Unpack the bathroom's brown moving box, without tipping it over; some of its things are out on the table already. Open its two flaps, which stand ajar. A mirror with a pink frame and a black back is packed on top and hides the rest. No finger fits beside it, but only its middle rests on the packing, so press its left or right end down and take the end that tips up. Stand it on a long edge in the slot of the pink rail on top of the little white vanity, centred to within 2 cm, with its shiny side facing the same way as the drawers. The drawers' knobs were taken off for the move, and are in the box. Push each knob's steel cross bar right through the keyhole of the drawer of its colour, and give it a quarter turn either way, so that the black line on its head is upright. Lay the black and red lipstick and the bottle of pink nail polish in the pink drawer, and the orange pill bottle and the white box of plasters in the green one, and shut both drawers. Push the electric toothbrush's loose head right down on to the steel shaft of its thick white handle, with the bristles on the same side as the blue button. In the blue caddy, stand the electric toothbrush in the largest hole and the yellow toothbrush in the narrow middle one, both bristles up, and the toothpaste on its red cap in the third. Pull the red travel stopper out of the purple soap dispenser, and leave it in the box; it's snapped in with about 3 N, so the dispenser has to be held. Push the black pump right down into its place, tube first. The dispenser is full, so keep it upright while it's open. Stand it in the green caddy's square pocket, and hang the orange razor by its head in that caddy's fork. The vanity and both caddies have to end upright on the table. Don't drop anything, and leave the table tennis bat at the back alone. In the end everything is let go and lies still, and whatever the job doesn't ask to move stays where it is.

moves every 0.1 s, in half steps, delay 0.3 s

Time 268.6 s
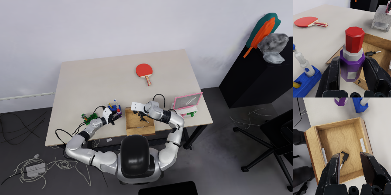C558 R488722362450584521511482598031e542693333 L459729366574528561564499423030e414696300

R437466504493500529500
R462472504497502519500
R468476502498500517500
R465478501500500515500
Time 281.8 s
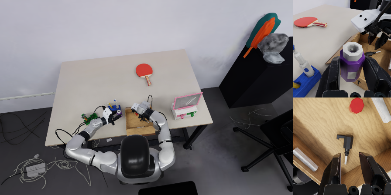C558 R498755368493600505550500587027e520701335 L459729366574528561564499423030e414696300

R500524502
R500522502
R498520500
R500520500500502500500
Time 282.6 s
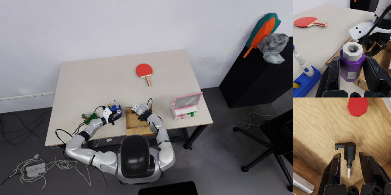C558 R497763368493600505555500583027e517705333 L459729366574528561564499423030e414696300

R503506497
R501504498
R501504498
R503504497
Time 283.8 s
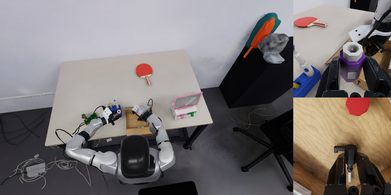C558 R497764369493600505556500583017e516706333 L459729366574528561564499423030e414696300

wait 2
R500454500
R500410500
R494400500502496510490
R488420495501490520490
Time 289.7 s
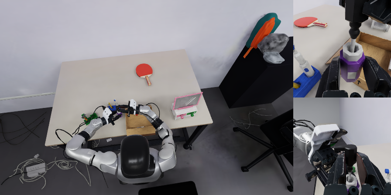C558 R456712365401490506506499600017e531723327 L459729366574528561564499423030e414696300

R498522500
R498522500
R500522500
R500522500
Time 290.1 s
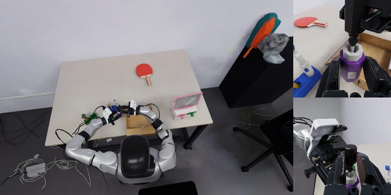C558 R456714365401490506506499600017e530724327 L459729366574528561564499423030e414696300

R500520498
R500522500
R500524500
R498524500
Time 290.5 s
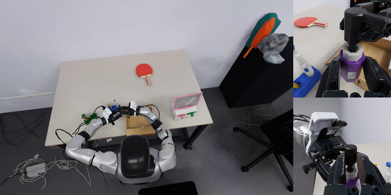C558 R456717365401490506506499600017e530725326 L459729366574528561564499423030e414696300

R498524499
R500528500
R500528498
R500524500497500495490
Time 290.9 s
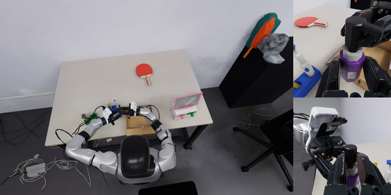C558 R456718365401489506506499600017e529725326 L459729366574528561564499423030e414696300

R500518500499500494490
R500516500
R500516500
R500516500497500495490
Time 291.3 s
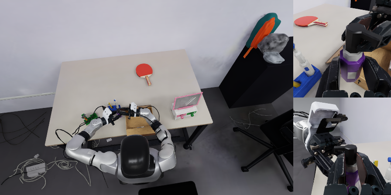C558 R456720365401489506506499600017e529726325 L459729366574529561564499423030e414696300

R500514500497500495490
R500512500
R500510500 L500496502
R500508500 L500494502
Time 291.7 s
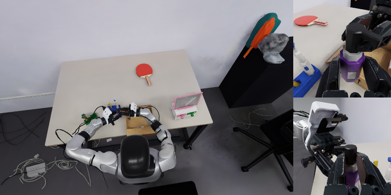C558 R456720365401489506506498600017e529726325 L459730366574529561564498423030e414696299

R500506502 L500494502
R500502502500502498514 L500496502
R500500502498502499509 L500496502
R500496500500500498506 L500496500
R499486496
R519484495
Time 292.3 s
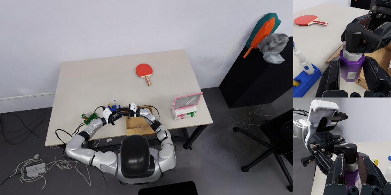C558 R456722366401492507507500600026e529726325 L459729366574528561564499423030e414696299

R540484494
R552480493501498506500
R551472491502498510500 L498508499
R531466494503498512500 L498508499
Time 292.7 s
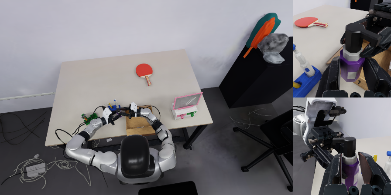C558 R459724365400496507507500600026e532726325 L459728366574527561564500423030e414696299

R511468495505498511500 L500508498
R501472498504500509500 L488486503496492501490
R502472500504500509500 L478462510496486501490
R502474500504500509500 L464488522496476499490
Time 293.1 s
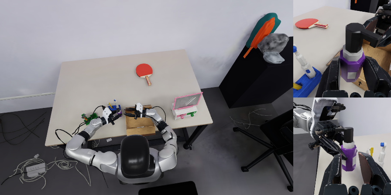C558 R465723364400496506506501600026e537727323 L459728366574527561564500423030e414695299

R502476501504500509500 L458528527498468499490
R502480500504500507500 L465540524498474499490
R500486500 L457540526500470500490
R500492500 L450546529502468500490
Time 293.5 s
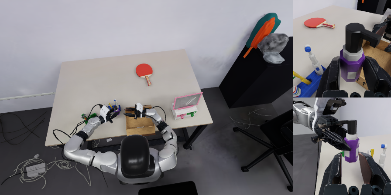C558 R466722364400494506506500600026e538727323 L454727369566529569573498431030e413694298

L458540523500472500490
L453536525502470501490
L443540527502464501490
L457534519500474500490
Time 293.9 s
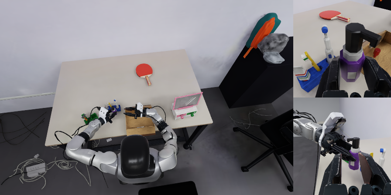C558 R466720364401492506506500600026e538727323 L447734373553529580584498445030e414698300

L451526517500470502490
L442528515500464502490
L431534512500458500490
L426526509500458500490
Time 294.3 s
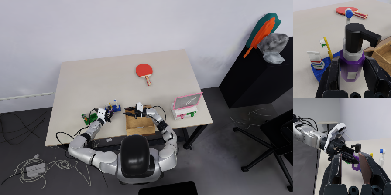C558 R466720364401492506506499600026e538727324 L440739376540529587591498459030e414701301

L423516505500456502490
L424508501500456502490e497516486
L424502493500458502490e495512481
L426492492502458501490
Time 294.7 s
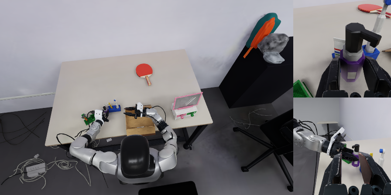C558 R466720364401492506506500600026e537727324 L427744378515529594599498485030e414704301

L452486498503474503490
L457494493500476502490
L454496489500476500490
L454496489500476500490
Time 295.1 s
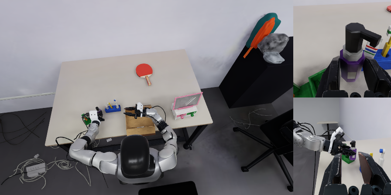C558 R466720364401492506506500600026e537727324 L417744377494529596600499507030e414705299

L467498492500482500490
L476508494500488502490
L480514495499490502490e500520494
L480516495499490502490e502522493
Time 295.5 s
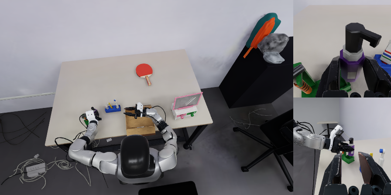C558 R466720364401492506506499600026e537727324 L410743376481529594598498521030e414705298

L483508498501492504490
L486504502503494503490
L485510498501494504490
L483512496501494504490
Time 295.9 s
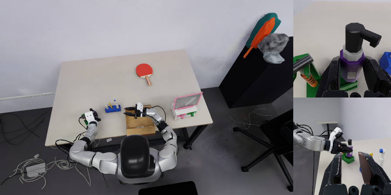C558 R466720364401492506506499600026e537727324 L407746375475530592596498527030e414707298

L486508495
L491504496
L495502497
L495502497
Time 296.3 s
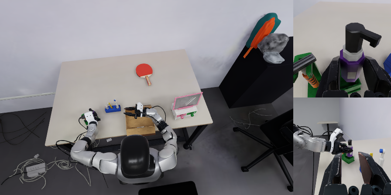C558 R466720364401492506506499600026e537727324 L405748375472529591595498530030e414709298

L495502497
L497502497
hold
hold
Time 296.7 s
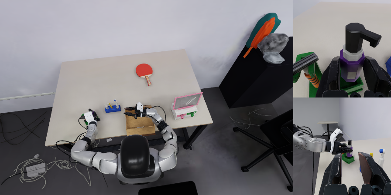C558 R466720364401492506506499600026e537727324 L404748375471529591595498531030e414709298

hold
hold
L498506499498498500490
L498510499499496502490
